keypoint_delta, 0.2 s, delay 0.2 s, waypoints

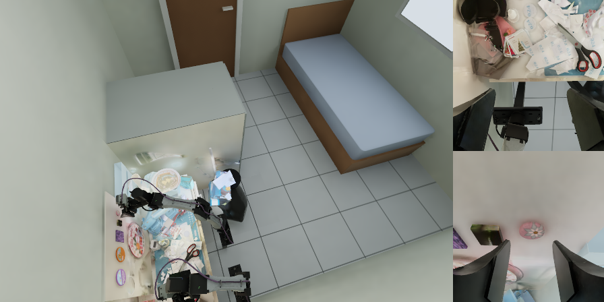R -594 1242 360, -94 22 -28, -28 1 96, 51. L -204 1265 -11, -46 87 -14, -26 2 96, 87. Camera 1583, 0 85 52, 100 0 0

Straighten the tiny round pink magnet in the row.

R497498499498499506502498498 L500500500
